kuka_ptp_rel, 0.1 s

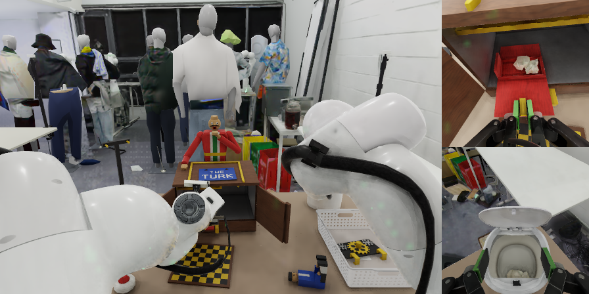R joints -111 -36 106 -123 -9 181 55, 726 -442 177, 71 -41 -57, -50 -87 0, 83. L joints 54 -46 -102 -143 -22 182 -43, 489 58 76, 77 2 -64, 3 -100 0, 11. Camera -309 -22 623, 94 0 -33, 0 -100 -1

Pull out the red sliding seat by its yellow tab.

R: GRIP(83.0)
L: PTP_REL {A1 -3.06, A2 -0.50, A3 1.21, A4 -1.48, A5 -0.52, A6 -0.68, A7 -0.72}
L: GRIP(0.1)
